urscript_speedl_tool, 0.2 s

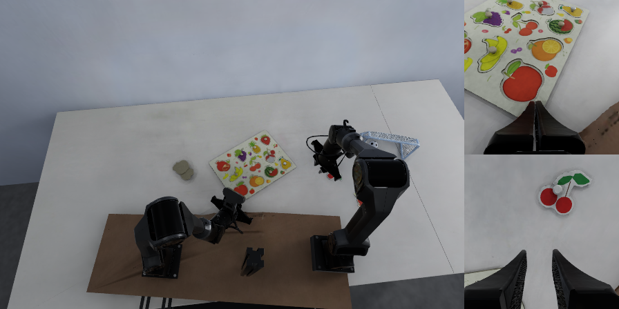R 330 908 408, 0 100 2, 39 2 -92, 26. L 17 959 289, 39 68 63, 85 0 -52, 0. Camera 976, -1 89 46, 100 1 0

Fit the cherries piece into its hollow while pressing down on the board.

speedl(in_tool([0.075, 0.035, 0.005, -0.04, 0.15, -0.11]), a=5) # right
rq_move(188) # right
speedl(in_tool([0.000, 0.000, 0.000, 0.00, 0.00, 0.00]), a=5) # left
rq_move(255) # left
